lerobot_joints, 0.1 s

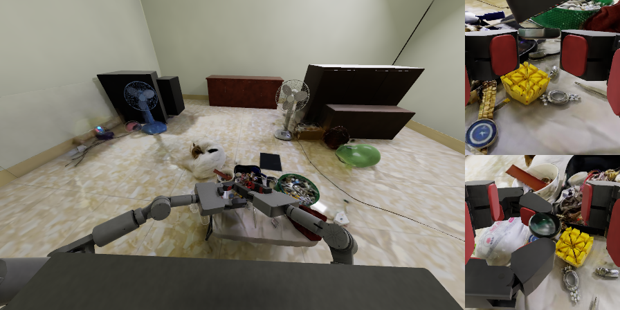R joints 93 -106 -82 -105 31 62 -29, 623 -62 146, 74 51 -45, 38 -86 -35, 104. L joints -104 -75 144 -92 -52 23 31, 613 -60 94, 39 -85 -34, -91 -42 1, 17. Torso joints 79. Base. Camera 133 3 760, 79 2 -62, 3 -100 1
{"right_j1.pos": 93.5, "right_j2.pos": -105.8, "right_j3.pos": -82.3, "right_j4.pos": -105.4, "right_j5.pos": 30.7, "right_j6.pos": 62.1, "right_j7.pos": -29.5, "right_grip.pos": 98, "left_j1.pos": -103.9, "left_j2.pos": -75.2, "left_j3.pos": 144.0, "left_j4.pos": -92.5, "left_j5.pos": -52.2, "left_j6.pos": 22.5, "left_j7.pos": 31.0, "left_grip.pos": 16, "t1.pos": 78.5, "forward.pos": 0.0, "left.pos": 0.0, "turn_left.pos": 0.0}

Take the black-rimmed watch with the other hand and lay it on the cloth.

{"right_j1.pos": 97.1, "right_j2.pos": -100.8, "right_j3.pos": -82.1, "right_j4.pos": -107.0, "right_j5.pos": 30.8, "right_j6.pos": 64.8, "right_j7.pos": -22.4, "right_grip.pos": 100, "left_j1.pos": -102.4, "left_j2.pos": -72.4, "left_j3.pos": 143.7, "left_j4.pos": -95.7, "left_j5.pos": -52.7, "left_j6.pos": 22.5, "left_j7.pos": 31.0, "left_grip.pos": 8, "t1.pos": 78.5, "forward.pos": 0.0, "left.pos": 0.0, "turn_left.pos": -0.1}
